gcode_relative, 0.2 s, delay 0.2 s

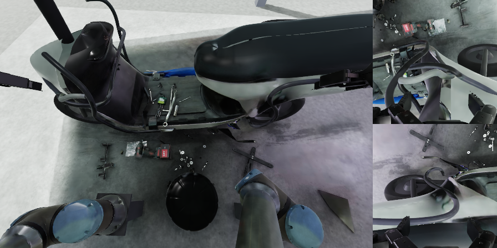R 375 -415 792, 47 0 -88, 1 100 1, 88. L 365 490 798, 45 -15 -88, 19 98 -7, 88. Camera 73 2 1131, 45 2 -89, 2 -100 -1

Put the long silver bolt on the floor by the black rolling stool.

T2 G91 G1 X-46.9 Y-53.1 Z1.1 A-2.7 B1.9 C-11.0 S87.6
